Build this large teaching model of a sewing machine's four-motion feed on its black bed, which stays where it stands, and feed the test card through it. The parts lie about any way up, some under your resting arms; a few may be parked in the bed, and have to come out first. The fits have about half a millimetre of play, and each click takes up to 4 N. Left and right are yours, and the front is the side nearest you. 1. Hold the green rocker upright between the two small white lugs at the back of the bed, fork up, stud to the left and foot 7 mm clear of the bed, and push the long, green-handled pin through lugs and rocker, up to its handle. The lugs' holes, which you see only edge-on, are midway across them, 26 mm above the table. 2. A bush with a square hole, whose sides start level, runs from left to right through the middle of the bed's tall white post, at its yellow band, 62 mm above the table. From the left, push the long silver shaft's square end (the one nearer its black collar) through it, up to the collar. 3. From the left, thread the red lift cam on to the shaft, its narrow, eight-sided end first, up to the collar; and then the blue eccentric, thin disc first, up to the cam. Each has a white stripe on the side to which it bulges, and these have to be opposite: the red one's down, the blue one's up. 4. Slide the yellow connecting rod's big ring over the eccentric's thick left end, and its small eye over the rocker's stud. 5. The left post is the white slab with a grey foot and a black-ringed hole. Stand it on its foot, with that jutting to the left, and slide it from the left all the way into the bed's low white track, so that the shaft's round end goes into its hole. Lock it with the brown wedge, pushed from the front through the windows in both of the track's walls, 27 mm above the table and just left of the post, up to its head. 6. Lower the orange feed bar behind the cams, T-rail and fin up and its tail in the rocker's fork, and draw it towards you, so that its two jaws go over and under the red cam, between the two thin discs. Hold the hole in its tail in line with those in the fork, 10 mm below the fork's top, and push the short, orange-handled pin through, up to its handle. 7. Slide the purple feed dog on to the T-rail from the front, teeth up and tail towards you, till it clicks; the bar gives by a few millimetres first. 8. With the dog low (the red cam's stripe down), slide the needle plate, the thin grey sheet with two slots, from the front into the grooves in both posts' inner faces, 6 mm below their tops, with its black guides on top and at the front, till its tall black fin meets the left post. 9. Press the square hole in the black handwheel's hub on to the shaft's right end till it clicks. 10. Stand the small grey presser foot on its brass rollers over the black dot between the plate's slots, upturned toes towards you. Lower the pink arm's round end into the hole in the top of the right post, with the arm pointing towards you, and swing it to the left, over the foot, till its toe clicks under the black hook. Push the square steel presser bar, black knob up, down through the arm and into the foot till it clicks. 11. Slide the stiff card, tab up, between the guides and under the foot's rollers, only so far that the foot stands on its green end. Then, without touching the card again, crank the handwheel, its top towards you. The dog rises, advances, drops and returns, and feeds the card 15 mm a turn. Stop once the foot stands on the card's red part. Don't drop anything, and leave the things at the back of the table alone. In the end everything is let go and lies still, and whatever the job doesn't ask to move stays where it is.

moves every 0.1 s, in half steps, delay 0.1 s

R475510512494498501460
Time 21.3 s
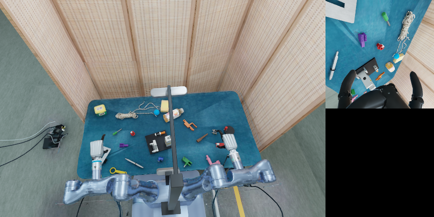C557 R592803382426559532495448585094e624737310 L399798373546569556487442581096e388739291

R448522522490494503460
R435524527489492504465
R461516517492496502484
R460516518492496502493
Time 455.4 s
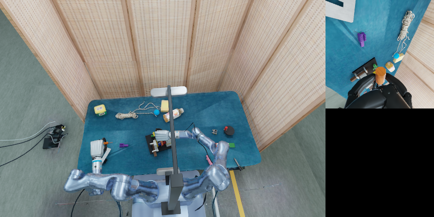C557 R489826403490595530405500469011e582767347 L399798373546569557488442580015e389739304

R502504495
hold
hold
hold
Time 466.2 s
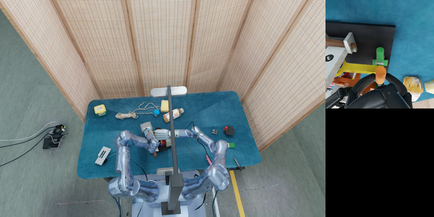C557 R489826404491596527405500469011e580766348 L474830409551586505470513594016e443737356

L510500501
L510500501
L510500501
L512500500
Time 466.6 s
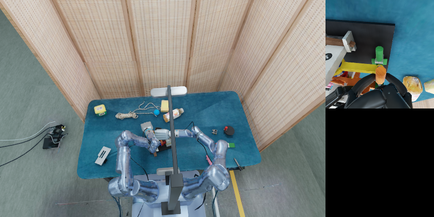C557 R489826404491596527405500470011e580766348 L474830409550586505469512594016e444737356

L511500499
L500500500500500500490
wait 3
L504500500
L507500501
L505500502
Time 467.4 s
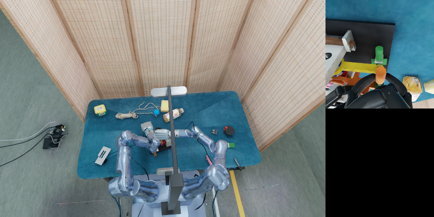C557 R489826404491596527405500470011e580766348 L474830410550587505468512594016e445737357

L505500502
L505500502
L505500502
L505500502
L505500502
L505500502
L505500502
L505500502
L505500502
L505500502
L505500502
L509498500
L512498500
L500500500
L500500500500500500490
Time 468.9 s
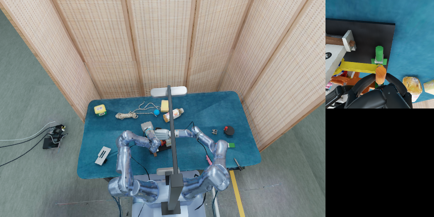C557 R489826404491596527405500470011e580766348 L475830409549587505468512594015e445738357

hold
L500498500
L499498498
hold
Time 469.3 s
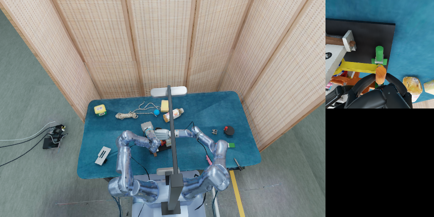C557 R489826404491596527405500469011e580766348 L474830409549587505468513594015e445737357

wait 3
L505498502
L508498502
L508498502
L508498502
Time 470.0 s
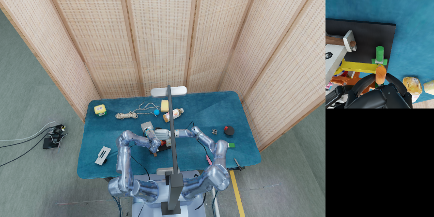C557 R489826404491596527405500469011e580766348 L474829409549587505468513594015e446737357

L508498502
L505498502
L505498502
L507498501
L507498501
L505498502
L505498502
L507498501
L507498501
L505498502
L506498503
L508498502
L507498501
L505498502
L505498502
L508498502
L508498502
L505498502
L505498502
L505498502
L505498502
L506498503
L508500502
L509500504
L509500504
L505500502
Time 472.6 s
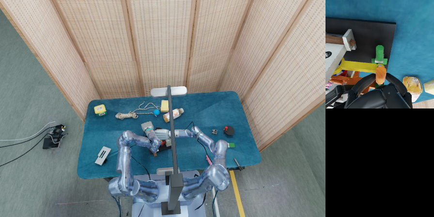C557 R489826404491596527405500470011e580766348 L475830410549587505468513594016e446738357

hold
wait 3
R500500500500500500524
R500500500500500500524
R500500500500500500515
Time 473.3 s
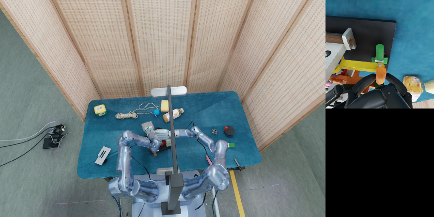C557 R489826404491596527405499469017e580766348 L476830410550587505468513594016e446738357

R502504499
R502504499
R502504499
R502504499
R502504499
R502504499
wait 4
L503500501
L505500502
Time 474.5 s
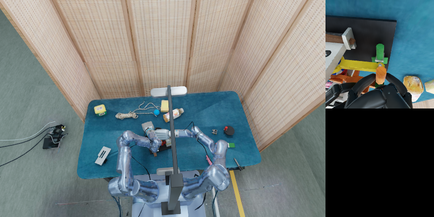C557 R489826404491596527405499469024e580766348 L476830410549587505468513594016e446738357

L504500500
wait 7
L504500500
L504500500
L504500500
L504500500
L504500500
L504500500
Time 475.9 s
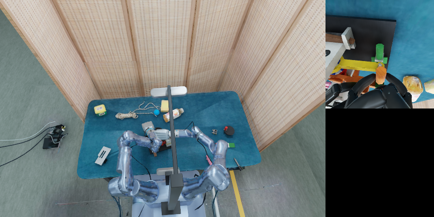C557 R489826404491596527405500469025e580766348 L476829410549587505468512594016e447738357

L504500500
L504500500
L504500500
L505502502
L505502502
L504502500
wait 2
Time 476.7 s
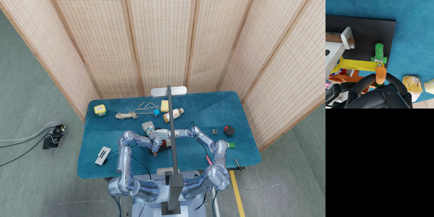C557 R489826405491596527405500470025e581766348 L476830410549587506468512594016e447738357

hold
hold
hold
hold
L502502499
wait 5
R507494496
R514490492
R528470489
R541456491 L496502500
R559456499499508503500 L496502500
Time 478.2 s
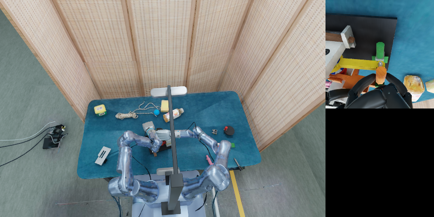C557 R492822402490596527405499469025e586765347 L477830410550587505469513594016e447738357

R567464497495514507500 L496500500
R561472498494514510500 L495500498
R558470498492518514500 L495500498
R562466493490524519500 L494500501
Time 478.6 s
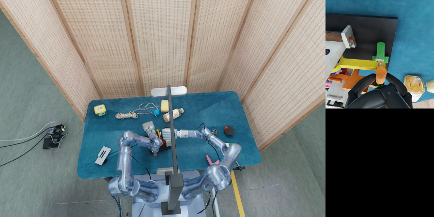C557 R503815400487596524403492476025e597762340 L477830410550587505469513594016e447738357

R551474497492520514500 L494500501
R554478498492520514500 L494500501
R559468495490524519500 L494500501
R552478499492520514500 L494500501
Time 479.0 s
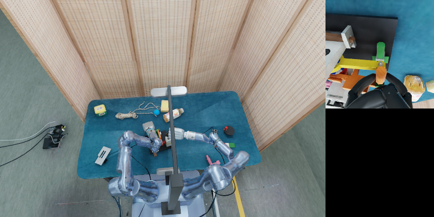C557 R514809398478596520403480491025e605764329 L477830410550587505469513594016e447738357

R551480497490520515500 L494500501
R561476491488524520500 L496500500
R550484495492520514500
R550484495492520514500
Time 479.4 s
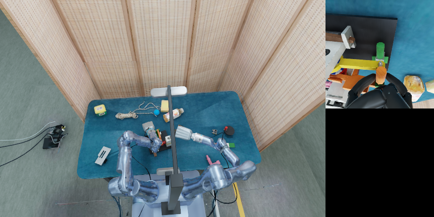C557 R524806396470594517405469507025e610765317 L477830410550587505468513594016e447738357

R561480491488524520500
R550490495492520514500
R546488493493520516500
R559482490489524522500
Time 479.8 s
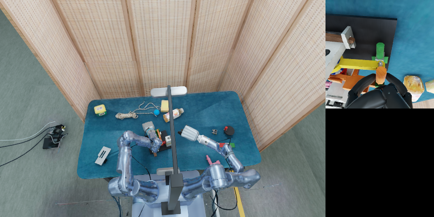C557 R534803394462591515411460521025e612766306 L477830410550587505468513594016e447738357

R550490495490518515500
R544490494492518514500
R560486489490524519500
R550492495492520514500
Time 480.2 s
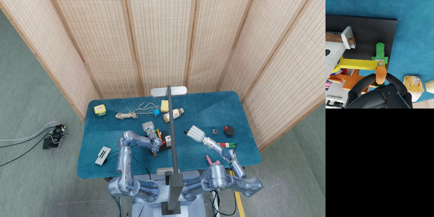C557 R544801392454587515420452536025e611767296 L477830410550587505468513594016e447738357

R546492493493518516500
R559490490489524522500
R550496495492520514500
R549494493492520514500
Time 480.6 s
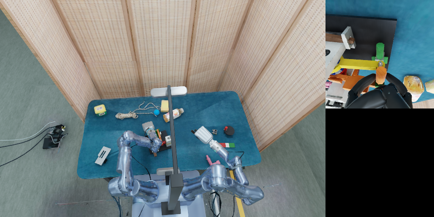C557 R554800390446582516433446551025e610767286 L477830410550587505468513594016e447738357

R560490489488524520500
R549496493492518514500
R547498494492518514500
R562500488488524520500
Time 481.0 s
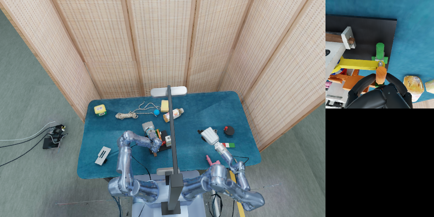C557 R563799388439577518446443562025e608766279 L477830410549587505468513594016e447738357

R551500492492520514500
R549504493492520514500
R560504489488524520500
R551506492491518512500
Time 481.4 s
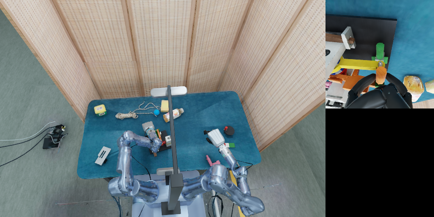C557 R573799385433571522463442573025e605765274 L477830410549587505468513594016e447738357

R544508494492518511500
R546508493492518514500
R552510491492520514500
R532504496495512507500
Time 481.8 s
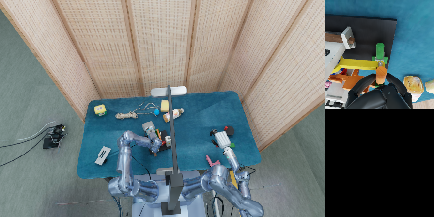C557 R583801383429565527480445581025e603764269 L477830410549587505468513594016e447738357

R526504497497510506500
R526502497495510507500
R529504495495510507500
R524502498497508506500
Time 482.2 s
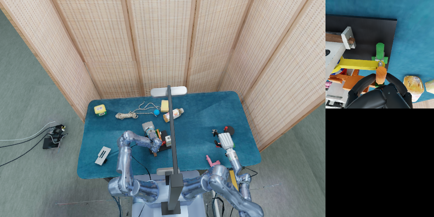C557 R586802383427562529487446583025e602764268 L477830410549587505468513594016e447738357

R521502497497508504500
R521502497497508504500
R520502498497508504500
R520502498497506504500
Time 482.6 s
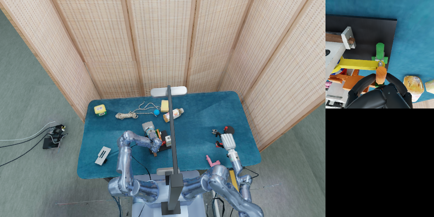C557 R590802382427561531492447585025e602764267 L477830410549587505468513594016e447738357

R515502498497504504500
R511500499
R507500501
R505500502
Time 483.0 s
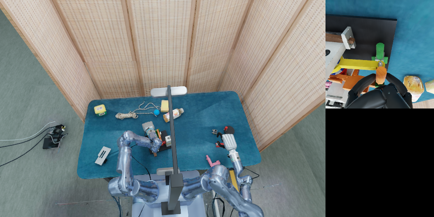C557 R591803382426560532495448585025e602763266 L477830410549587505468513594016e447738357

R504500500
R504498500
R504498500
R504498500
R505500502
R505500502
R504498500
R504498500
R504498500
R505500502
R505500502
R504500500
R504498500
R504498500
R504498500
R505500502
R505500502
R504500500
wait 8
L501500502
L504500503
L505500502
L510500501
L509500500
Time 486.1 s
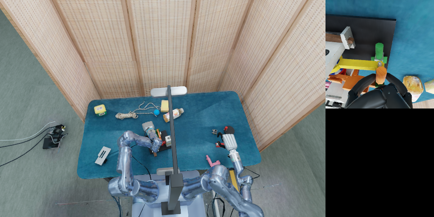C557 R592803382426560532495448586025e602763266 L477830410549587505468512594016e447738357

L506500499
L504500500
L504500500
L504500500
L504500500
L504500500
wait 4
L504500500
L504500500
L506502499
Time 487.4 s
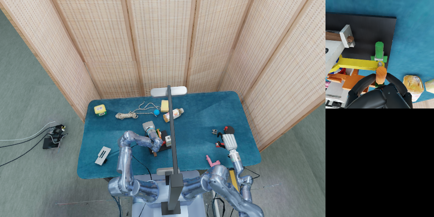C557 R592803382426560532495448586025e602763266 L477830410549587505468512594016e448738357

L507502501
L500500500
hold
hold
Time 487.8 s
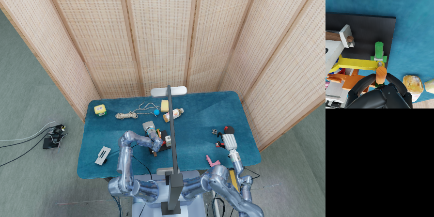C557 R592803382426560532495448586025e602763266 L477830411549587505468512594016e448739357

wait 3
L504500503
L505500504
L505500502
L505500502
